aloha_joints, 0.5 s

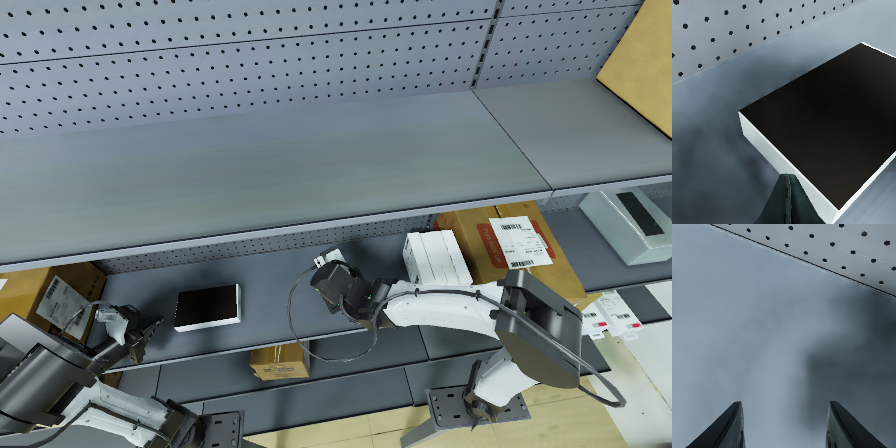R joints 57 91 52 -12 30 19, 284 -28 104, 71 18 -68, 38 -91 16, 39. L joints 59 100 42 -43 67 102, 246 416 65, 75 -54 -39, -59 -81 0, 0. Camera -96 -7 807, 62 -4 -78, -10 -99 -2
[1.022, 1.741, 0.726, -0.749, 1.164, 1.774, 0.00, 0.988, 1.592, 0.913, -0.215, 0.519, 0.337, 0.40]

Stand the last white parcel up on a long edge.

[1.022, 1.741, 0.726, -0.749, 1.164, 1.774, 0.00, 1.079, 1.810, 1.064, 0.010, 0.352, 0.251, 0.41]
